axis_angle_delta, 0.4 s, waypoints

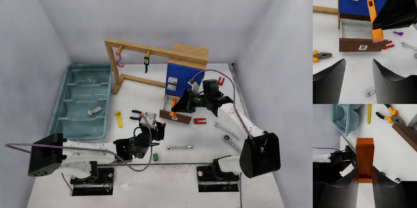R 266 -98 203, 27 85 -45, 21 -51 -84, 22. L 193 -19 197, 88 -44 -15, -40 -88 24, 48. Camera -167 10 942, 53 -2 -85, -2 -100 1

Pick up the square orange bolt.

right position: 0.0 0.0 2.6; rotation: 0.92 -0.23 -0.31 6.4; gripper: 0.0
left position: -0.4 -2.7 2.5; rotation: -0.78 -0.35 0.51 9.9; gripper: 4.9
